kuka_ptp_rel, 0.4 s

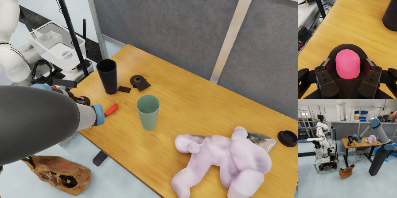R joints -132 -47 105 -177 -102 20, 414 578 26, 48 22 -85, 42 -91 0, 64. Camera 164 -8 760, 49 35 -80, 57 -82 -1

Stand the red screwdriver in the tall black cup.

PTP_REL {A1 0.20, A2 -1.22, A3 0.65, A4 0.69, A5 -0.10, A6 0.18}
GRIP(68.3)
